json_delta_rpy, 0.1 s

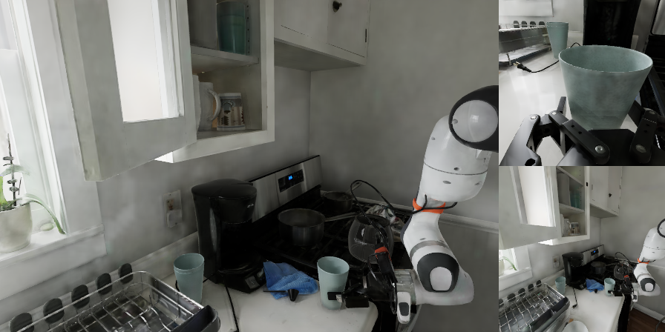R 461 -4 58, 84 51 -19, 52 -86 0, 86. Camera 90 624 584, 73 -65 -22, -67 -74 -2

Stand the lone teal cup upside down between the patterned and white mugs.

{"arm": {"grip": 0.51}}
